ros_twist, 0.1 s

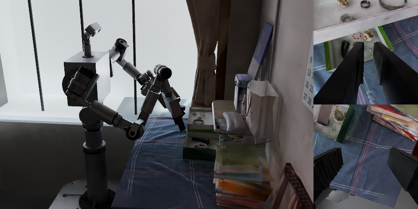R 467 -290 277, 33 11 -94, 33 -94 0, 71. L 466 4 215, 64 -27 -72, -39 -92 1, 14. Camera 512 -1773 921, -10 93 -34, 99 11 0

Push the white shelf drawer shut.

right_twist: {linear: {x: 0.000, y: 0.000, z: 0.000}, angular: {x: 0.00, y: 0.00, z: 0.00}}
right_gripper: {position: 0.070}
left_twist: {linear: {x: 0.011, y: 0.000, z: 0.016}, angular: {x: -0.03, y: 0.02, z: -0.04}}
left_gripper: {position: 0.015}
